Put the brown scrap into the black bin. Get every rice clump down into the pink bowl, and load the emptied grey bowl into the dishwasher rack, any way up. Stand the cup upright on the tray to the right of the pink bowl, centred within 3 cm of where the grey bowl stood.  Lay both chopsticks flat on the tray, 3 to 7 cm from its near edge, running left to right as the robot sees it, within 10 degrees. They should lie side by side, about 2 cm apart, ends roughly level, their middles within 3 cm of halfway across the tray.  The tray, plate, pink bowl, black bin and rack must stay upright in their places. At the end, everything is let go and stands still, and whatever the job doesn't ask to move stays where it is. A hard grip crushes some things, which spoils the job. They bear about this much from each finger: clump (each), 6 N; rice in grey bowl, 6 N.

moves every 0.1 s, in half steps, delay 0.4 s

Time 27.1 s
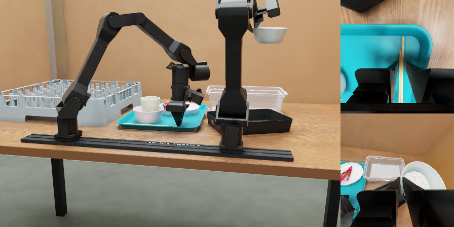C513 R570495545537564567593474474004 L506576531498600501481501402017

L509500498
L507500497
L507500497
L511500498
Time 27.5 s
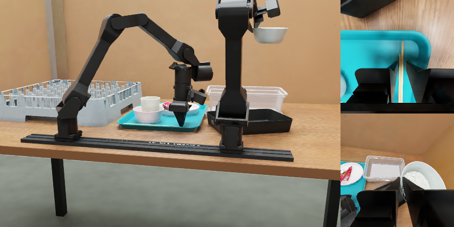C513 R570495545537564567593474474004 L508576531498600500481500402017

L509500498
L509502498498500501500
L507502497
L506500499
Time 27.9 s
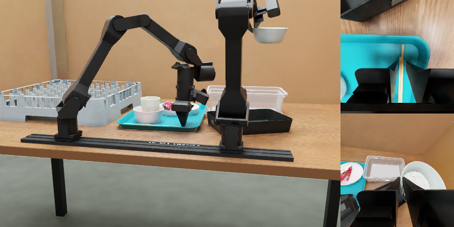C513 R570495545537564567593474474004 L510576531497600499482499402017

hold
hold
hold
hold
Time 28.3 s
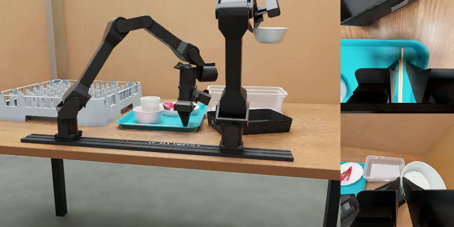C513 R570495545537564567593474474004 L511576530497600498481498402017

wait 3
L511504496
L522508493
L527512492
L518508494
L507504497500500500482
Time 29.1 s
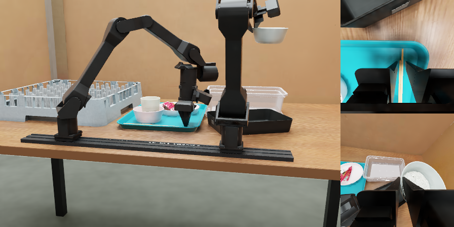C513 R570495545537564567593474474004 L512576530497600498482498402017

L500500500500500500482
L500502500500500500495
hold
hold
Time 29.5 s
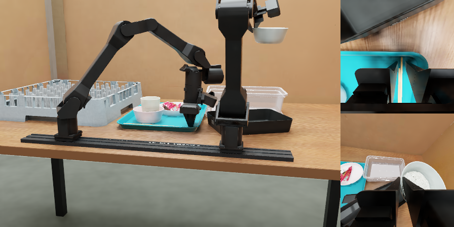C513 R570495545537564567593474474004 L516578529497600498481498402011

hold
hold
hold
L495496488
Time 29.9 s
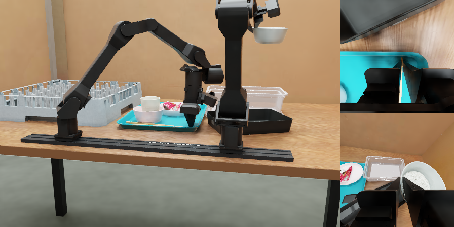C513 R570495545537564567593474474004 L516578529497600498481498402002

L489494479
L489492475
L482496488
L475500500
L471504508500498500498
L472502506
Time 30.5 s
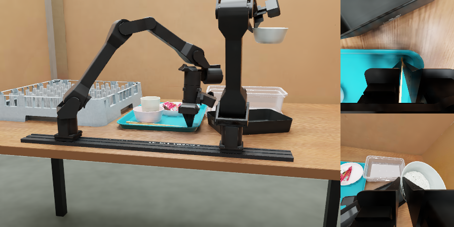C513 R570495545537564567593474474004 L515577526496600498481498402002

L483502502
L494502501
L502502500
L500502500500500500514
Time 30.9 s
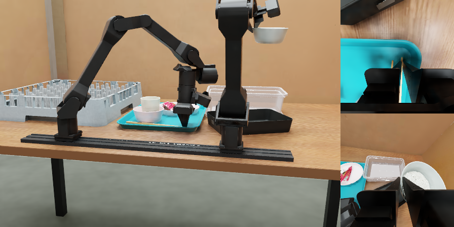C513 R570495545537564567593474474004 L510577526496600498483498402002

L500502500500500500511
L500500500500500500510
L500500500500500500495
hold
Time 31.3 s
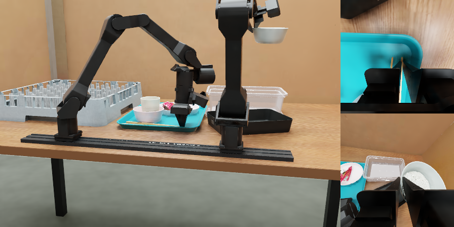C513 R570495545537564567593474474004 L508577526497600498483498402002

hold
hold
hold
L500478500
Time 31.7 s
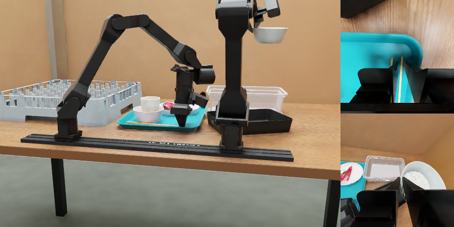C513 R570495545537564567593474474004 L508577526496600498483498402012

L500456500
L500416500500484500500
L500390500500468500500
L489380510500460498540
L475384517500460498540
L482432514500476500540
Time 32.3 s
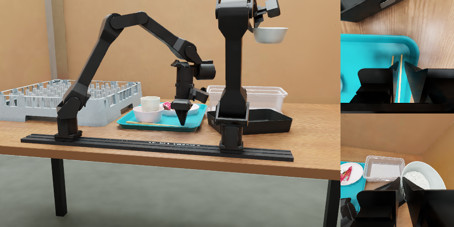C513 R570495545537564567593474474004 L509572526497600498484498401012

L495476503500492500538
L502502500500500500523
L500500502500500500508
hold
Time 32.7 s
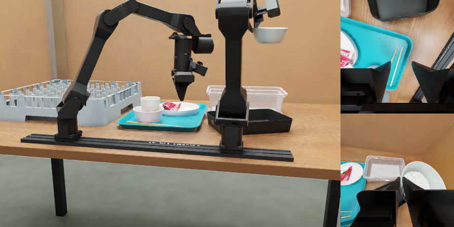C513 R570495545537564567593474474004 L506550529497600498509498400055

hold
hold
hold
L497510503500506500460
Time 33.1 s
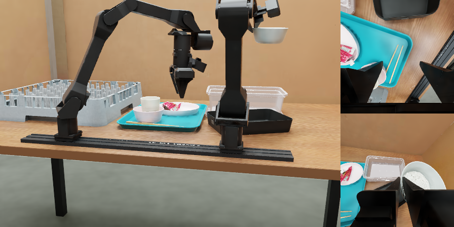C513 R570495545537564567593474474004 L506548529496600498511498401086

L492522506500512500460
L488528507500514500460
L488526507500514500468
L489526510500514500490
L490522508500512500500
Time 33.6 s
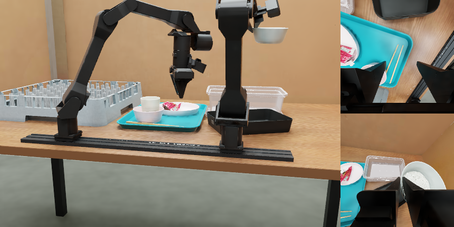C513 R570495545537564567593474474004 L505550529496600498508498400060

L490524508500512500505
L490524508500512500500
L488526507500514500500
L488526509500514500500
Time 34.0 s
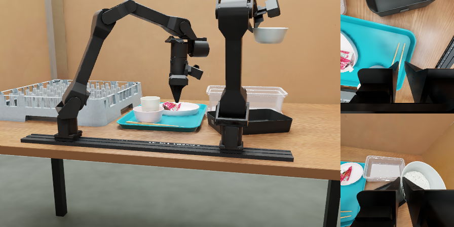C513 R570495545537564567593474474004 L503555531496600498498498400016

L489526510500514500500
L490522506500512500500
L490524506500512500500
L490526508500512500500
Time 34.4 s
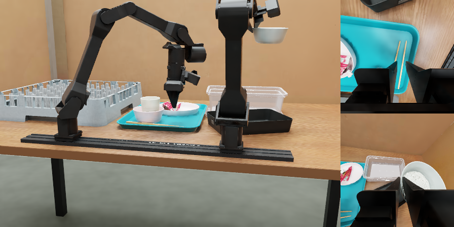C513 R570495545537564567593474474004 L501560532496600498490497401019

L488526509500514500500
L488526509500514502500
L488528507500514502500
L490524508500512500500
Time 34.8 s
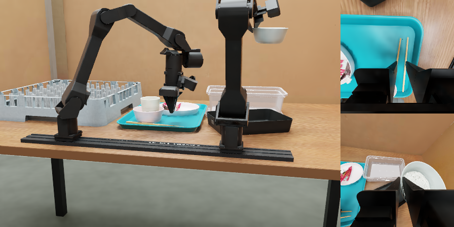C513 R570495545537564567593474474004 L499565534496600498481497402019

L495526503500506500500
L500528502
L500530500
L500528500
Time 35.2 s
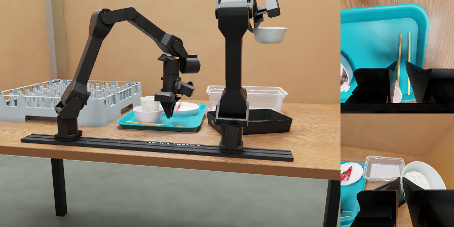C513 R570495545537564567593474474004 L497570535496600498472497404019

L498520500
L498512500
L500504500500500500481
L500502500500500500481
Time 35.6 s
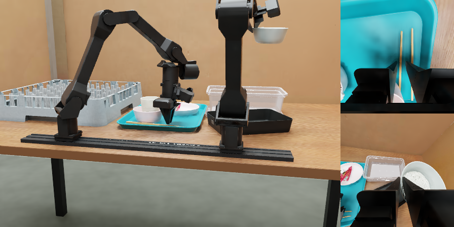C513 R570495545537564567593474474004 L496575535496600498470497405019

L500500500500500500495
hold
hold
hold
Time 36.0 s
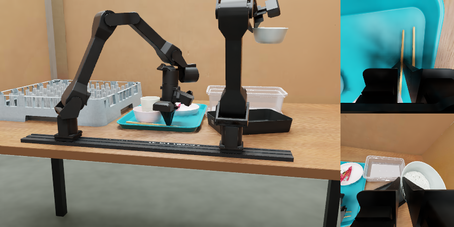C513 R570495545537564567593474474004 L496577535496600498470497405003

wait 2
L499496496500494500498
L500494492500486500498
L498496489500482500498
L498500489500482500498
L500504492500490500498
L500502498
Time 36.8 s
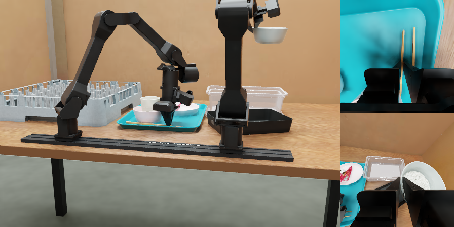C513 R570495545537564567593474474004 L496577535496600498472497404002

L500502500500502500514
L500500500500502500511
L500500500500500500509
L500500500500500500495
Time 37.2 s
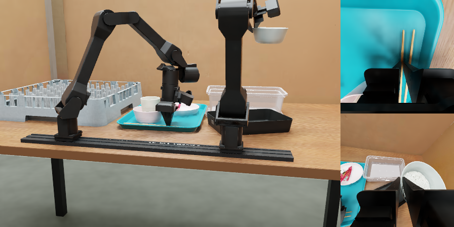C513 R570495545537564567593474474004 L496577533496600498482497402002

hold
hold
hold
hold
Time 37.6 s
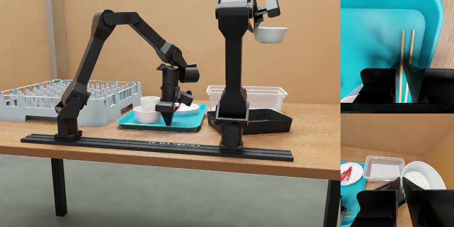C513 R570495545537564567593474474004 L496577533496600498481497402011

L498478500
L498456500
L500418500500484500500
L498392500500468500500
L489382510500458498540
L477384519500458500540
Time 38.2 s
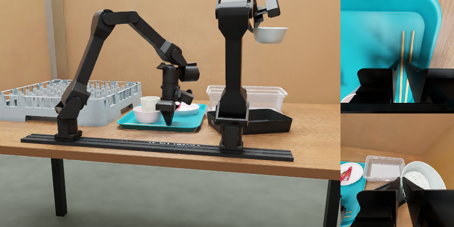C513 R570495545537564567593474474004 L497575534497600498481497402013

L484432515502476500540
L495476505502492499537
L500502498500502500523
L500500500500502500507
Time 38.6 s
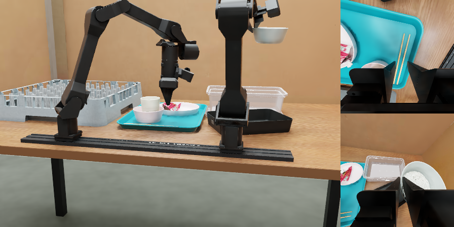C513 R570495545537564567593474474004 L495554535497600497502498400037

hold
hold
hold
L494502509500490498500
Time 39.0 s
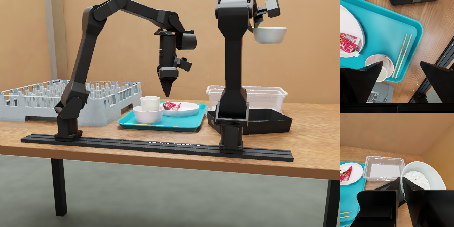C513 R570495545537564567593474474004 L494549536497600498509498400087

L480504532505466489500
L460508558511440480500
L444510573514422475500
L435510573515418473500
L439510560512428474500
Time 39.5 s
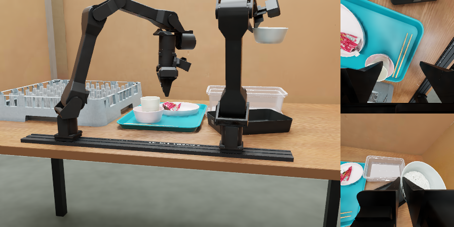C513 R570495545537564567593474474004 L493549538498600498513499401086

L458506537508452481500
L482504514502480492500
hold
hold
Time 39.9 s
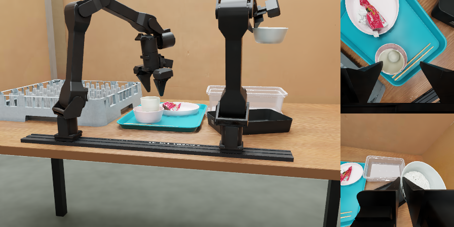C513 R570495545537564567593474474004 L482550551513599511561501421086

hold
hold
L503512503
L507522504500502500500
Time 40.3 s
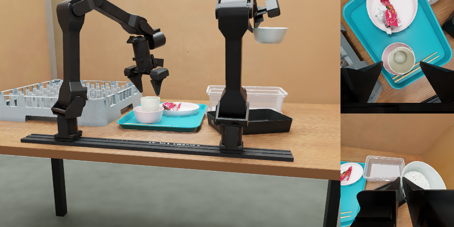C513 R570495545537564567593474474004 L478551555516597516572499431086

L505520503
L502520500
L500524500
L502530500
L502530500
L500520500
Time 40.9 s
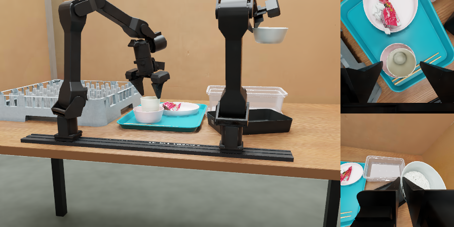C513 R570495545537564567593474474004 L479554555516597516572499430086

L500512500
L500508500
L500504500500500500476
L500502500500500500476
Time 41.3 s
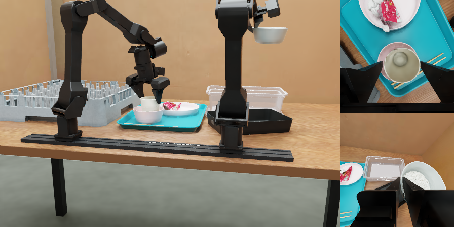C513 R570495545537564567593474474004 L479560555516597516572499430086

L500500500500500500489
L500502500500500500493
L500500500500500500493
L499502498500500500493
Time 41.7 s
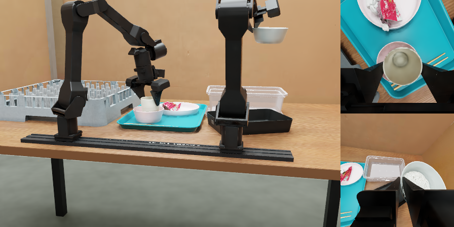C513 R570495545537564567593474474004 L479561555516597516572499430071

L500502500
hold
L500470500
L500442498
L500424500
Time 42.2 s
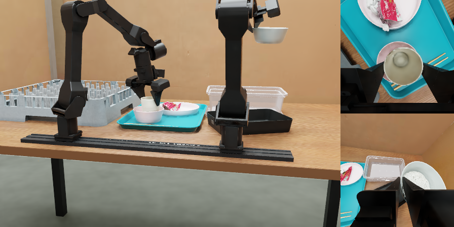C513 R570495545537564567593474474003 L479561555516597516572499430069

L498426500
L533432510502506500490
L566440518502510500490
L582444519500512498490
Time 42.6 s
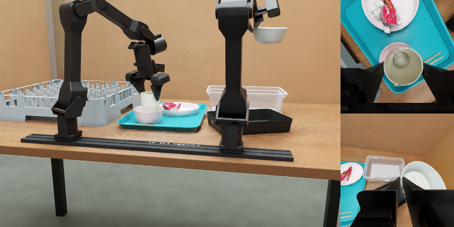C513 R570495545537564567593474474004 L479554555516598515572499430069

L580446517500512498504
L547466509500508500500
L518488502
L500500502500500500490
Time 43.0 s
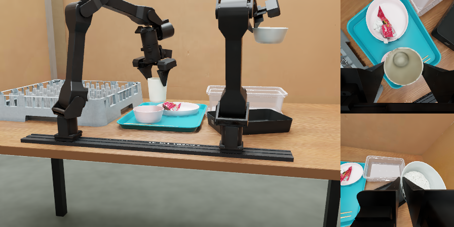C513 R570495545537564567593474474004 L487541557517597515568500427069

hold
hold
L500498500500500500504
hold
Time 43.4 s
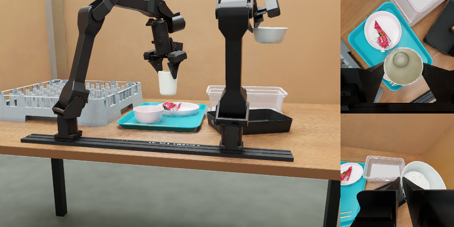C513 R570495545537564567593474474004 L495536559517598514565499424069

L524524504500504498500
L571586511500510498490
L603638506500516500490
L586624500500514502490
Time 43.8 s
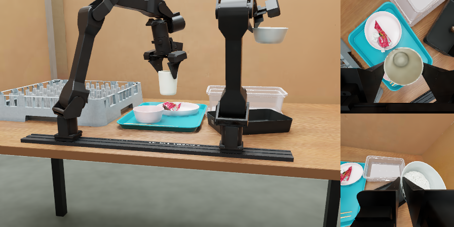C513 R570495545537564567593474474004 L495536559517598514565499424069

L540560497500506500504
L508512502
hold
L500498502500500500490
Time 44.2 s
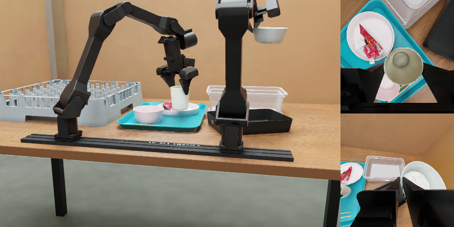C513 R570495545537564567593474474003 L509554560519597513559499419068

L500500500
hold
L500502500500500500504
hold
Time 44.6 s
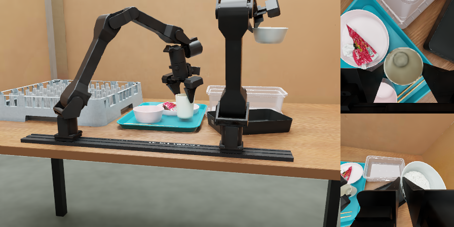C513 R570495545537564567593474474004 L512559560519597513558499418069

L500512500
L500522502500500500490
L500520500
L500514500
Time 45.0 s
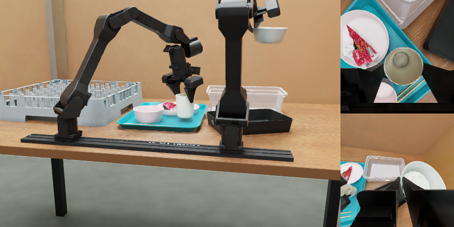C513 R570495545537564567593474474003 L512559560519597513558499418069

L502504500500500500504
hold
L502502500500500500518
L500502500500500500517
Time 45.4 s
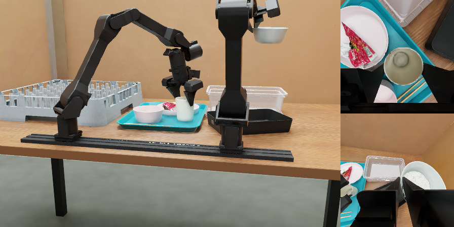C513 R570495545537564567593474474003 L512562560519597513558499418068

L500502500500500500512
hold
hold
hold
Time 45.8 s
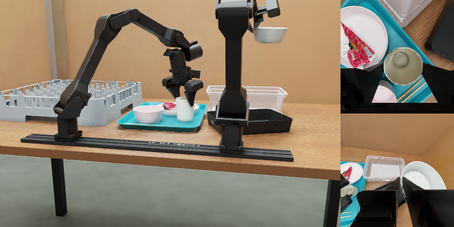C513 R570495545537564567593474474003 L512562559519597512558499418081

hold
L500456498
L499414498
L476396515506494493500
L450402527511488486500
L436410534514484485500
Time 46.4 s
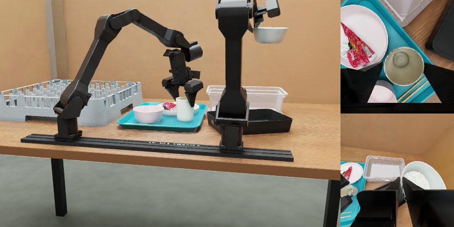C513 R570495545537564567593474474003 L512561560519597513558499418085

L433412530514484485500
L431414521514484485500
L428418516514484485500
L427420512514484485500
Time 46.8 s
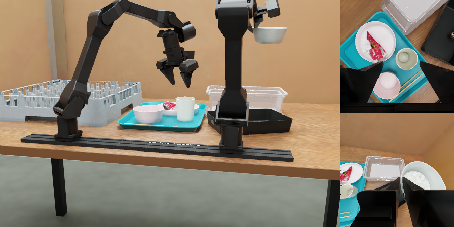C513 R570495545537564567593474474003 L506542563524595518562500422085

L426422507516484485500
L424426501516484485500
L423430494516484485500
L425434488517484488500
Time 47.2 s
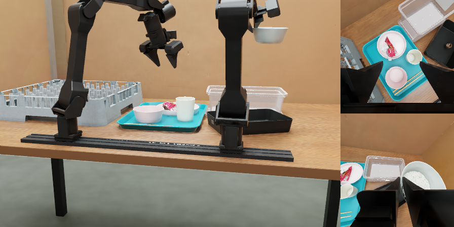C513 R570495545537564567593474474003 L492525568531590531571500429085

L424436484517484488500
L425440480517484488500
L425444476517484488500
L429448471517484490500
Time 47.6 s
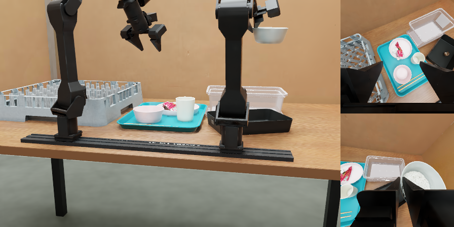C513 R570495545537564567593474474003 L477510568535582544578500438085

L430450467517484490500
L431452463519482490500
L432452459519484490500
L436452456518484492500
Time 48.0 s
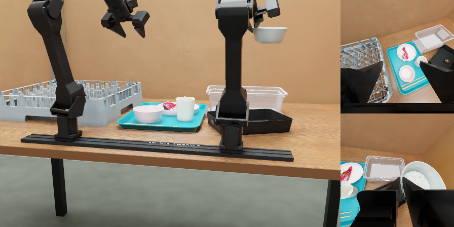C513 R570495545537564567593474474003 L462497564536573558585501447085

L437452454518484492500
L466470471512490495500
L486488490504496499500
hold
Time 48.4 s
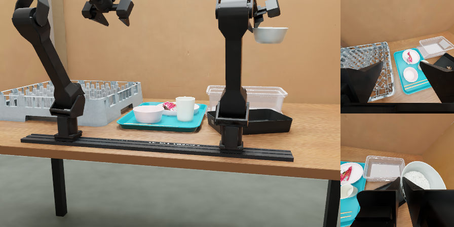C513 R570495545537564567593474474003 L448487556533562571590501457085

hold
hold
hold
R494502509503498503496
